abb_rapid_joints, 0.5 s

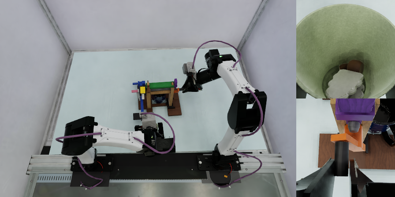R joints 6 102 87 -72 -59 -87, 316 -148 179, -6 86 -51, 100 7 0, 13. L joints -86 97 61 -51 -48 -91, 123 18 75, 74 1 -67, 8 -99 7, 74. Camera -185 7 961, 50 2 -87, 0 -100 -3
T_ROB_R: MoveAbsJ [5.6,101.9,86.5,-72.4,-59.0,-86.6], vmax, fine, tool0;
T_ROB_R: g_MoveTo 12.6;
T_ROB_L: MoveAbsJ [-85.7,96.6,60.8,-51.3,-48.2,-91.2], vmax, fine, tool0;
T_ROB_L: g_MoveTo 73.5;

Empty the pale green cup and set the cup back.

T_ROB_R: g_MoveTo 0.0;
T_ROB_L: MoveAbsJ [-71.0,85.5,67.7,-72.7,-33.4,-95.5], vmax, fine, tool0;
T_ROB_L: g_MoveTo 49.6;
